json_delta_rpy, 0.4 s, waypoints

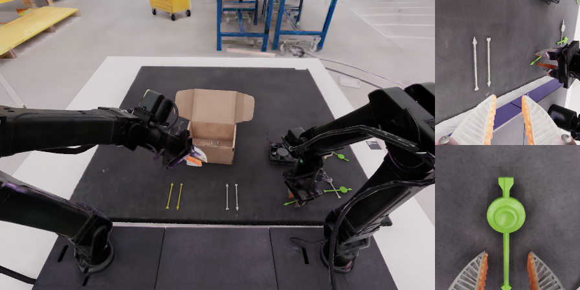R 180 -237 13, -1 -1 -100, -94 -33 1, 31. L 212 46 155, 14 -73 -67, -1 -68 74, 19. Camera -220 2 629, 72 0 -69, 0 -100 0

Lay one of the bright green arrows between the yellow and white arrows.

{"right": {"position": {"x": -1.1, "y": -0.4, "z": -2.5}, "rotation": {"roll": -0.1, "pitch": 0.2, "yaw": 0.4}, "grip": 0.00}, "left": {"position": {"x": -0.2, "y": -0.2, "z": -0.2}, "rotation": {"roll": 0.7, "pitch": -0.1, "yaw": -0.1}, "grip": 0.60}}
